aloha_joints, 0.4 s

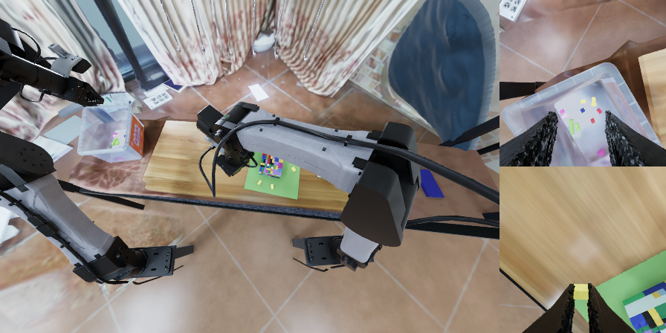R joints 49 118 96 -62 0 8, 272 8 69, 8 8 -99, 66 -75 -1, 14. L joints 22 134 139 -75 16 41, 501 466 164, 41 -13 -90, -37 -93 -3, 44. Camera 60 -23 555, 40 -4 -92, -5 -100 2
[0.382, 2.336, 2.430, -1.309, 0.282, 0.710, 0.47, 0.863, 2.057, 1.676, -1.074, 0.007, 0.132, 0.15]

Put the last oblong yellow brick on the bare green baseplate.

[0.377, 2.342, 2.457, -1.380, 0.279, 0.707, 0.48, 0.796, 1.761, 1.382, -1.047, 0.028, 0.205, 0.08]
